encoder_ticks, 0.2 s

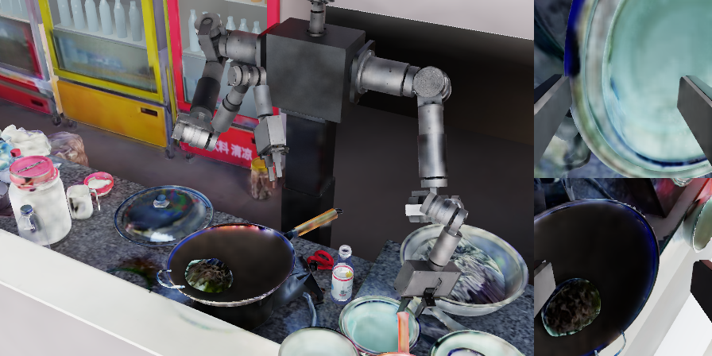R joints 156 -107 -123 -97 28 112 -76, 420 73 395, 51 45 -73, 48 56 68, 66. L joints -122 -72 89 -90 -31 110 -50, 560 543 195, 21 -21 -95, 68 -67 30, 51. Camera 1718 737 1381, -73 -39 -56, -47 88 0
3828,830,644,942,2362,3325,1182,66,657,1232,3062,1021,1696,3296,1476,51

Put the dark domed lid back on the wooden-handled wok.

3826,828,642,944,2362,3327,1183,66,655,1233,3061,1020,1695,3299,1476,52
